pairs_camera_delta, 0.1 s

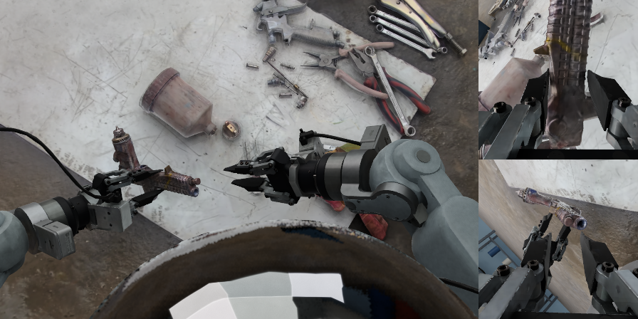R -9 26 1061, -78 1 62, 42 75 51, 25. L -141 38 1147, 74 -29 61, 7 93 36, 33. Camera 1249, 0 -21 -98

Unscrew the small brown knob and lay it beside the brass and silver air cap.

R: position x=-9 y=+1 z=+6 rotation rx=-1.8 ry=-1.1 rz=+0.8 grip=-1 | L: position x=+1 y=-6 z=-2 rotation rx=+1.2 ry=+1.0 rz=+0.8 grip=-33
